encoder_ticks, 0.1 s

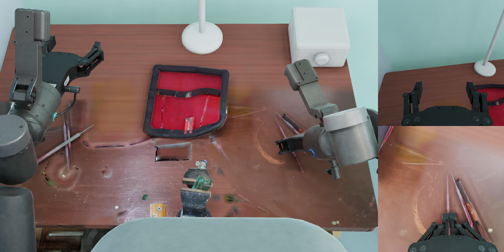R joints 49 45 -65 -99 99 49 -45, 498 -149 11, 48 18 -86, 34 -94 0, 3. L joints -10 10 -3 -116 -7 52 -9, 570 233 206, 95 -12 -29, -14 -99 -3, 72. Camera -1 4 857, 53 4 -84, 3 -100 -3
2611,2561,1311,917,3170,2606,1539,3,1932,2156,2014,726,1971,2642,1945,72

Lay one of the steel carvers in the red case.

2620,2562,1315,913,3190,2617,1525,0,1932,2156,2014,726,1971,2642,1945,72
